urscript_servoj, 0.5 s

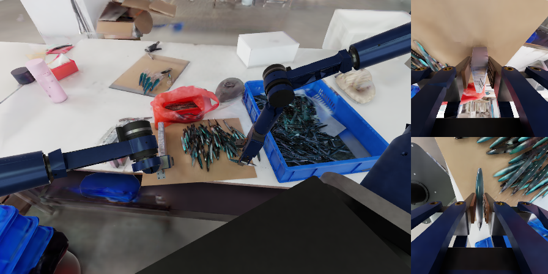R joints -19 14 -122 79 53 15, 335 -349 68, 15 8 -98, 72 -69 6, 11. L joints 3 101 -57 128 -61 -81, 475 -79 53, 55 -17 -82, 28 96 0, 24. Torso joints 60. Base. Head -27 48. Camera 16 -29 683, 59 -30 -74, -46 -89 0
servoj([-0.3319, 0.2368, -2.1322, 1.3798, 0.9274, 0.2639]) # right
rq_move(217) # right
servoj([0.0539, 1.7629, -1.0024, 2.2294, -1.0665, -1.4215]) # left
rq_move(175) # left
set_torso([0.060])
set_base([0.000, 0.000, 0.0000])
set_head([-0.4706, 0.8362])

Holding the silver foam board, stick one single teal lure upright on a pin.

servoj([-0.1775, 0.5315, -2.1678, 0.9120, 1.1872, 0.1185]) # right
rq_move(255) # right
rq_move(190) # left
set_base([0.000, 0.000, 0.0002])
